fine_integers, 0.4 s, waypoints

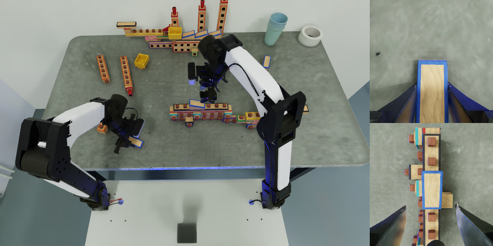R 354 -67 163, -1 27 -96, 100 0 -1, 53. L 229 207 17, -8 -25 -97, -96 29 1, 31. Camera -125 -9 823, 48 1 -88, -1 -100 -1
35383,-6724,16294,-20695,-20775,-2766,5331,22913,20693,1656,17342,-23441,2205,3113

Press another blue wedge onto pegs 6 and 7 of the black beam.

35374,-6717,16316,-20658,-20817,-2781,5404,23035,20605,1843,17478,-23413,2340,0
